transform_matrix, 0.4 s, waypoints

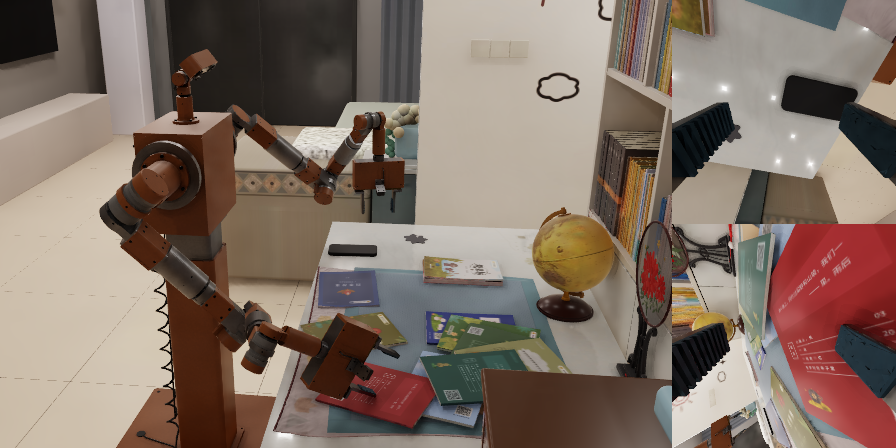R 535 -419 68, 71 45 -54, -46 -28 -84, 88. L 468 411 153, 1 0 -100, -97 -26 -1, 88. Base. Head 0 52. Camera 603 -1717 877, -12 93 -34, 99 13 0
right matrix: 0.528 -0.461 0.713 0.535 -0.849 -0.282 0.446 -0.419 -0.005 -0.841 -0.541 0.068; gripper: 0.088
left matrix: 0.259 -0.966 0.006 0.468 -0.966 -0.259 -0.001 0.411 0.003 -0.005 -1.000 0.153; gripper: 0.088
base: 0.000 0.000 0.000
head: 0.000 0.908

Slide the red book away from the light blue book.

right matrix: 0.527 -0.461 0.714 0.535 -0.850 -0.282 0.445 -0.419 -0.004 -0.841 -0.541 0.062
left matrix: 0.261 -0.965 0.006 0.468 -0.965 -0.261 -0.002 0.411 0.004 -0.005 -1.000 0.153
head: 0.000 0.905
